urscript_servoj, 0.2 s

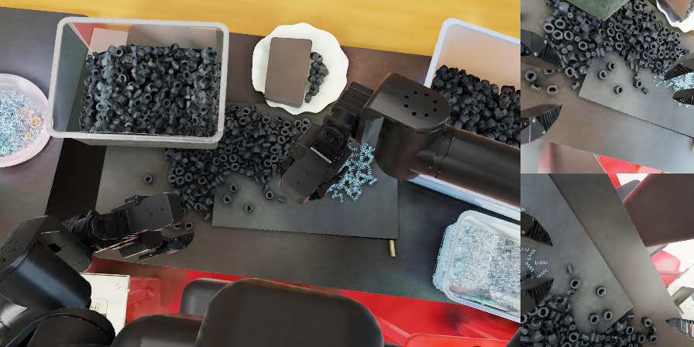R joints -76 -38 93 -111 -4 9 77, 305 -28 54, -33 18 -93, 50 87 0, 40. L joints 41 55 10 -165 7 68 -44, 210 174 56, 20 -47 -86, -92 -39 0, 45. Camera 156 27 1007, 17 2 -99, 12 -99 0
servoj([-1.3192, -0.6663, 1.6306, -1.9330, -0.0695, 0.1563, 1.3481]) # right
rq_move(147) # right
servoj([0.7084, 0.9594, 0.1817, -2.8779, 0.1161, 1.1949, -0.7688]) # left
rq_move(133) # left

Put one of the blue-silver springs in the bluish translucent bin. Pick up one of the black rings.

rq_move(146) # right
servoj([0.6649, 0.9702, 0.1370, -2.8850, 0.1222, 1.2244, -0.7538]) # left
rq_move(135) # left
